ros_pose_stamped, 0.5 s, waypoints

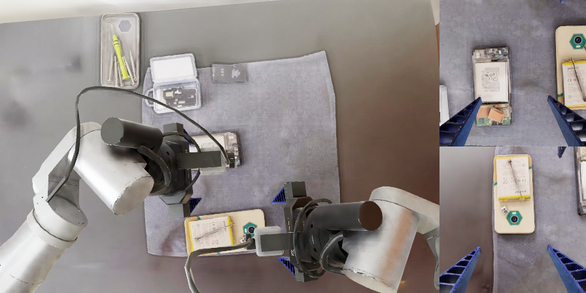R 257 -113 58, -3 43 -90, 100 5 0, 102. L 376 37 60, 1 -39 -92, -100 -3 0, 102. Camera 313 -29 861, 14 2 -99, -6 -100 -3
right_pose: {position: {x: 0.2565, y: -0.1133, z: 0.0582}, orientation: {x: -0.672, y: -0.706, z: -0.152, w: 0.163}}
right_gripper: {position: 0.1022}
left_pose: {position: {x: 0.3758, y: 0.0367, z: 0.0595}, orientation: {x: 0.703, y: -0.682, z: 0.145, w: 0.140}}
left_gripper: {position: 0.1020}

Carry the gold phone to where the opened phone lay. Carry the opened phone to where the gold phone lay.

right_pose: {position: {x: 0.2550, y: -0.0518, z: 0.0601}, orientation: {x: -0.667, y: -0.711, z: -0.155, w: 0.161}}
right_gripper: {position: 0.1034}
left_pose: {position: {x: 0.4184, y: 0.0388, z: 0.0589}, orientation: {x: 0.706, y: -0.680, z: 0.143, w: 0.141}}
left_gripper: {position: 0.1034}
